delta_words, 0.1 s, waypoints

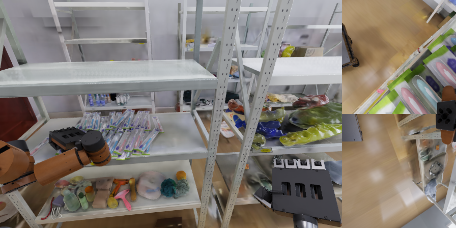R 380 473 365, 40 85 33, -75 51 -42, 47, tips -96 -74 149, -100 -121 152, -76 -139 151, -37 -90 44, -18 -109 36. L -539 593 701, -19 98 7, -98 -19 -6, 48, tips -96 75 148, -102 124 151, -78 141 147, -37 90 43, -18 109 35. Base. Head 14 28. Camera 619, 0 47 88, 100 0 0

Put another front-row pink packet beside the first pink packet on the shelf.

R right 0 tipaway 0 close 1t500501501i501501500m501501500r499500499l500500500 L right 0 tipaway 0 close 1t500501499i500501500m500500501r499500499l500500499 B500500500 E500499
